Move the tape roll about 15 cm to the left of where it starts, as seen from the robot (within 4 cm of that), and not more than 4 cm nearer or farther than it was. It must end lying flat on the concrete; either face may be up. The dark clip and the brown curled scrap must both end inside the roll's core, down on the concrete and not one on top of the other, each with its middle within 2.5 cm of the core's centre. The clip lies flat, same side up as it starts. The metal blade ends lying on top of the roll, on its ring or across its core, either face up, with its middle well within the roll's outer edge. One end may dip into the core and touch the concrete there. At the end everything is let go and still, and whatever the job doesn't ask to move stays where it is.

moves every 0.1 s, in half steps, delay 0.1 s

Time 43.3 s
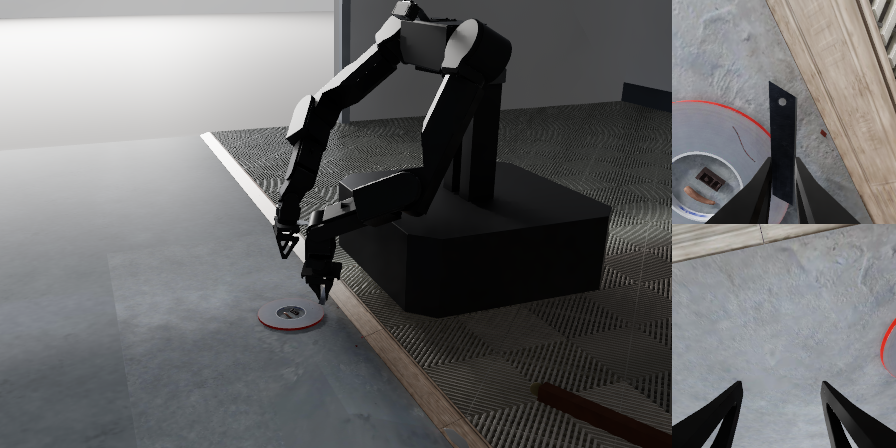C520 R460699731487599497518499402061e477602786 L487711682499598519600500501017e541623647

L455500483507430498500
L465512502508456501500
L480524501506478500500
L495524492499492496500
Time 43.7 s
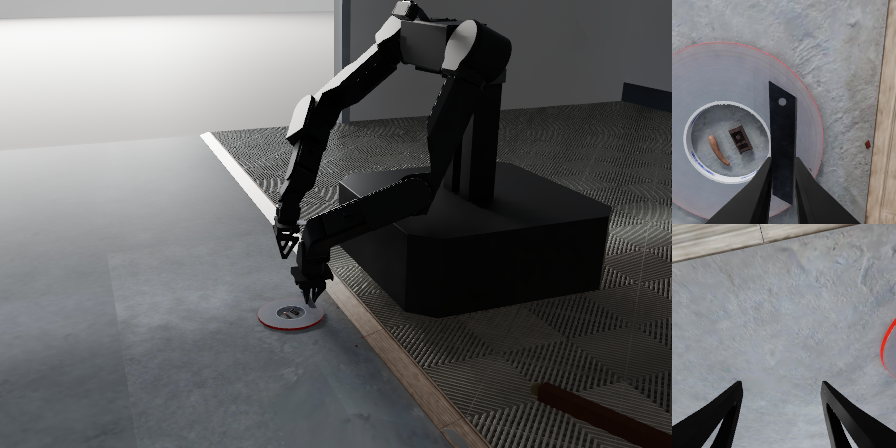C520 R460699731487599497518499402061e477602786 L482714681492597522594500534017e545627651

L493514489
L477494492
L473490492
L475490493
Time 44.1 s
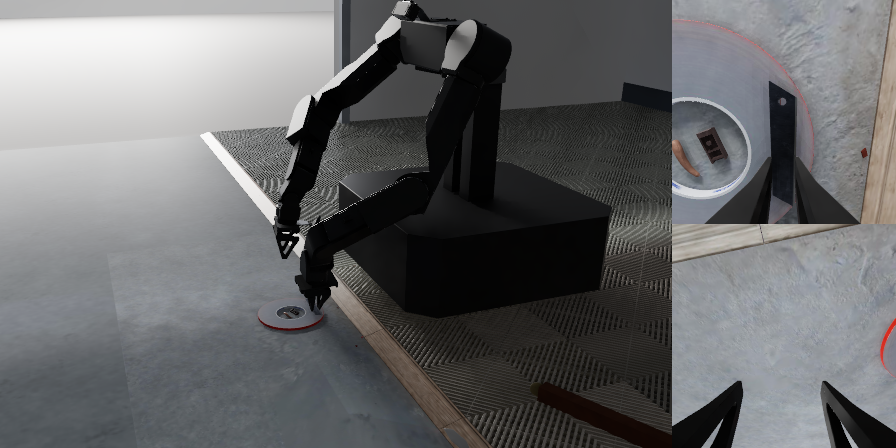C520 R460699731487599497518499402061e477602786 L484717681495597522594497535017e544626652

L475490493
L475490493
L475488493
L475488493
L475488493
L475488493
L475488493
L475488493
L475488493
L475488493
L473484492
L469480491
L469482491
L469486491
L469490491
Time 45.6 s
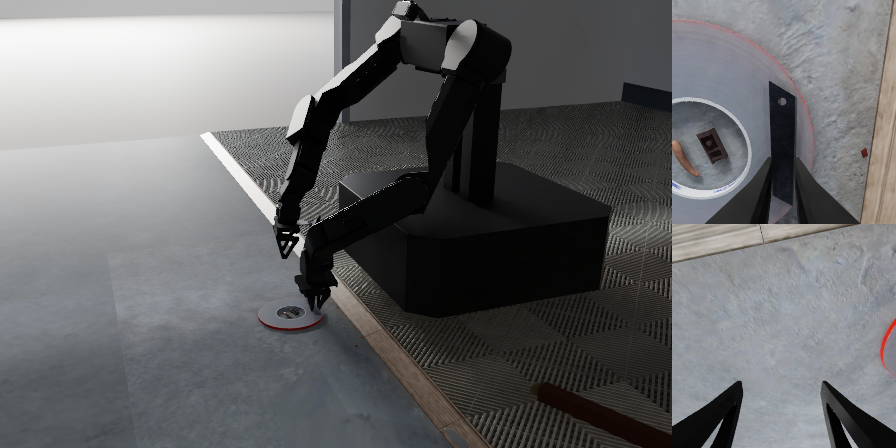C520 R460699731487599497518499402061e477602786 L484717681495597522594497535017e543626652

L470492489
L472496490
L474498490
L474496490496498505518
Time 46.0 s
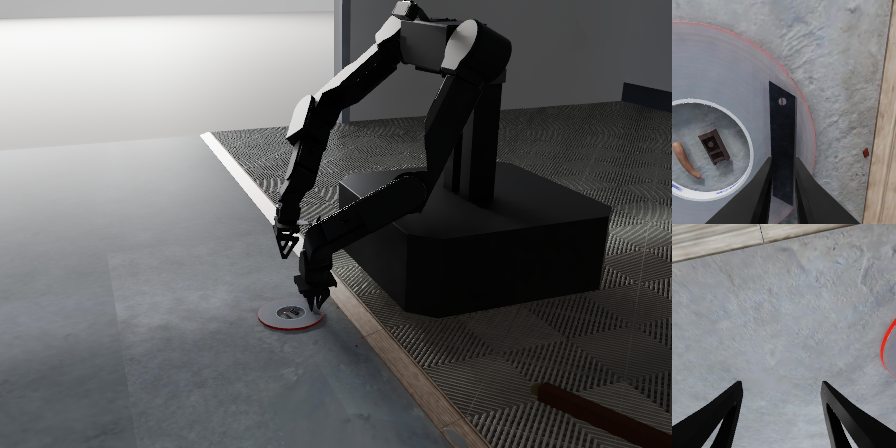C520 R460699731487599497518499402061e477602786 L484717680496597523594496534017e542626652

L474494490496498505518
L473474488498498506514
L481454489499498504505
L483422477500498506509
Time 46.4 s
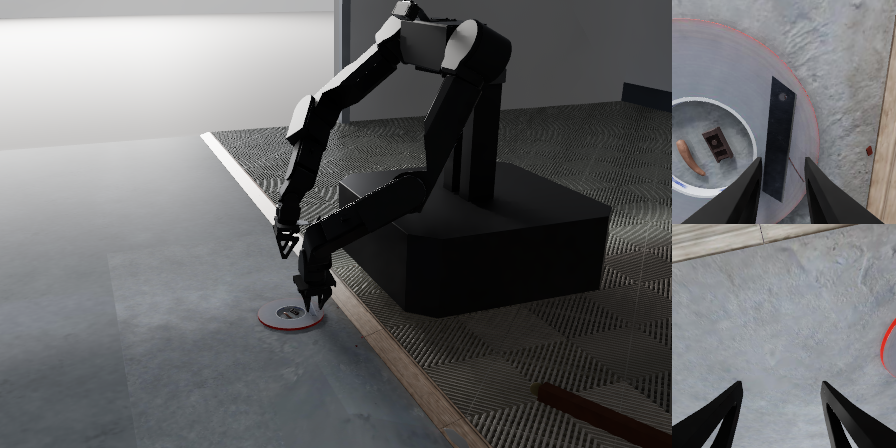C520 R460699731487599497518499402061e477602786 L483715681496598520594497534033e545627651

L488402464504498508509
L508416415501494509516
L516430387500494511512
L528454376497496508512e557484414
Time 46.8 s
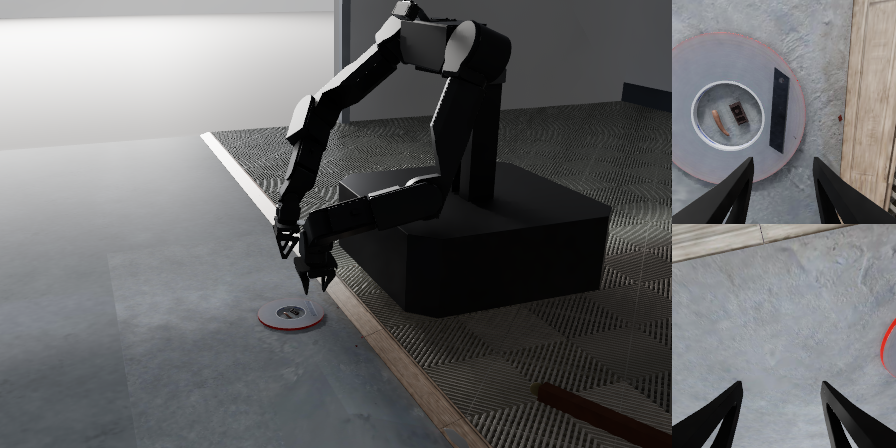C520 R460699731487599497518499402061e477602786 L486700672495597523594497533051e554628645

L531472381496496505507e546474410
L528484401495500502507
L520488428
L506490466
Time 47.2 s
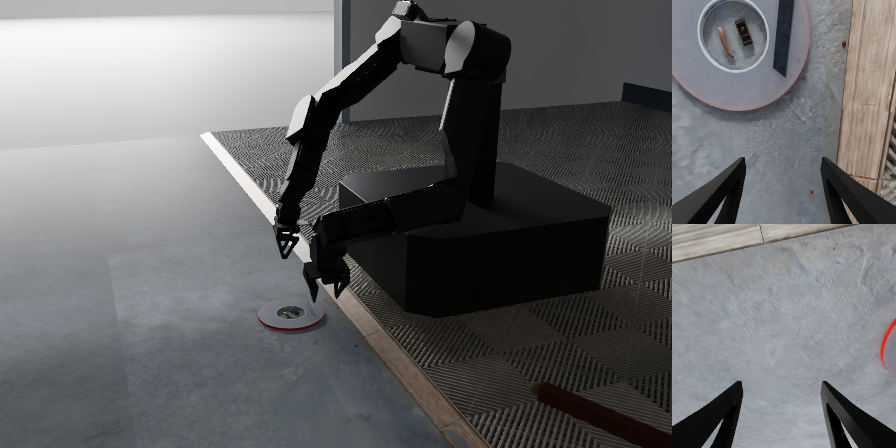C520 R460699731487599497518499402061e477602786 L492697654493597522593498536059e562625633

L501492481
L495490492
L495490492
L495492492
L495492492
L497494490
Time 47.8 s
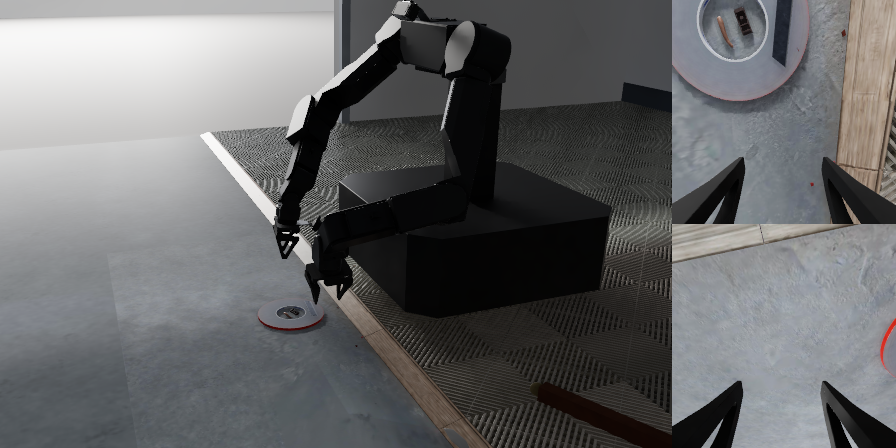C520 R460699731487599497518499402061e477602786 L493697652493597522594499535059e563625631

L496494492
L495494496
L494496498
L494496498
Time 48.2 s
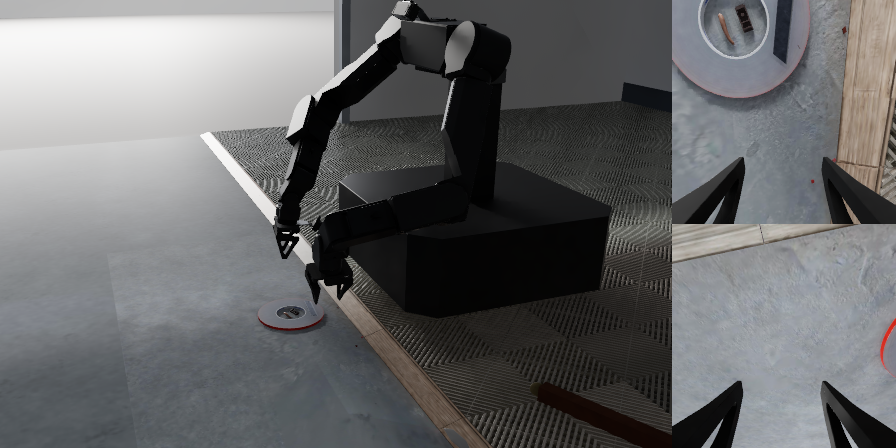C520 R460699731487599497518499402061e477602786 L493697652493597522594499535059e563624631

hold
hold
hold
hold
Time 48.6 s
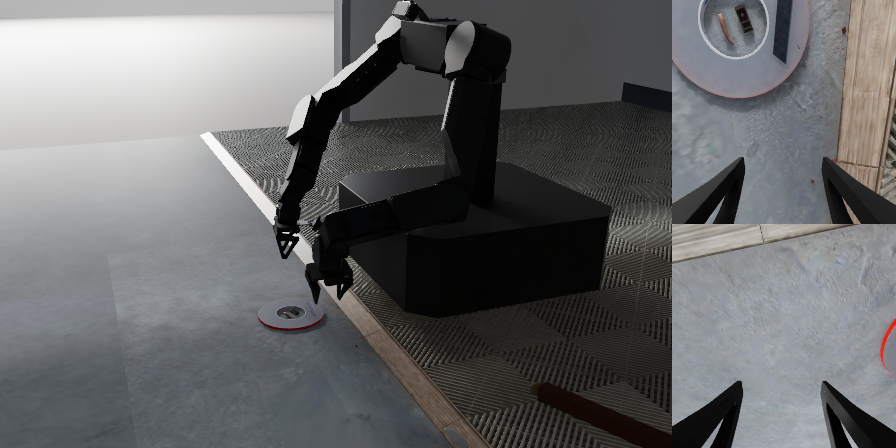C520 R460699731487599497518499402061e477602786 L493697652493597522594499535059e563624631

hold
hold
hold
hold
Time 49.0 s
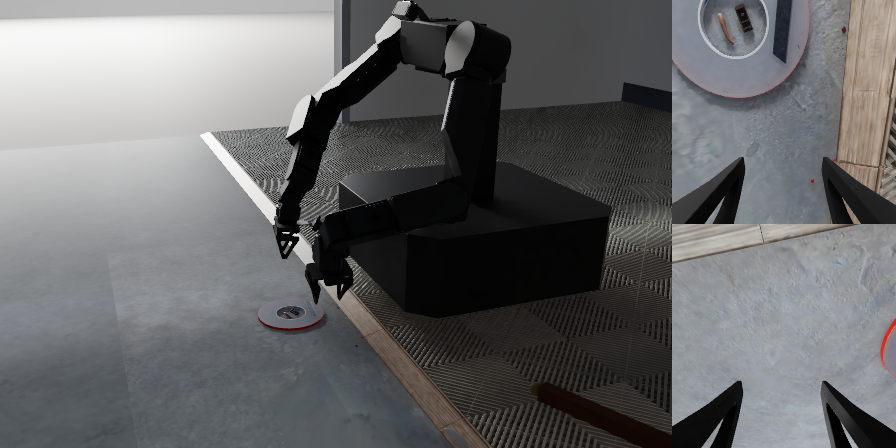C520 R460699731487599497518499402061e477602786 L493697652493597522594499535059e563624631

hold
hold
hold
hold
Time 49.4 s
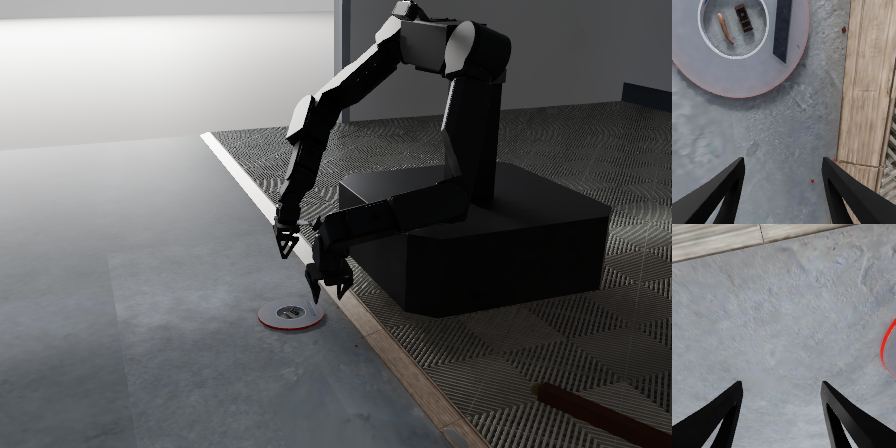C520 R460699731487599497518499402061e477602786 L493697652493597522594499535059e563624631

done
